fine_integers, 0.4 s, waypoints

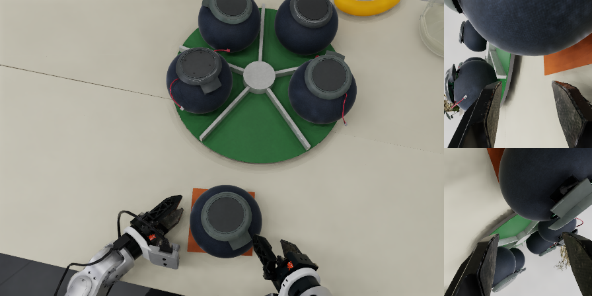R 235 -90 121, 61 48 -63, -8 83 55, 53. L 273 93 50, 80 -52 -29, -36 -4 -93, 41. Camera 140 -23 842, 32 7 -95, 21 -98 0
23452,-8960,12133,1470,23677,7456,5349,27335,9311,5004,-12803,18114,-15248,4145

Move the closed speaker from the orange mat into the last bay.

25980,-10115,8440,8451,21101,11120,4201,27291,8837,4668,-13021,18003,-14639,4094
